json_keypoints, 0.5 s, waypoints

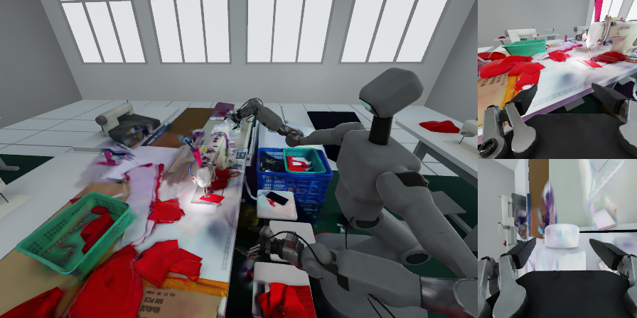R 748 -672 211, 68 -32 -66, -69 -1 -72, 99. L 543 277 110, 86 -40 -32, -42 -91 0, 100. Camera 491 794 815, 10 -84 -53, -99 -11 -1
{"right": {"points": [666.0, -633.8, 289.5, 789.4, -672.0, 253.9, 706.7, -672.7, 167.8]}, "left": {"points": [439.8, 325.5, 148.1, 517.7, 222.9, 110.2, 568.4, 331.8, 110.1]}}

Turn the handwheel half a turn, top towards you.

{"right": {"points": [670.7, -641.0, 281.5, 796.6, -675.4, 249.7, 716.3, -675.6, 160.0]}, "left": {"points": [440.1, 324.7, 148.1, 517.9, 222.1, 110.4, 568.7, 331.3, 110.2]}}
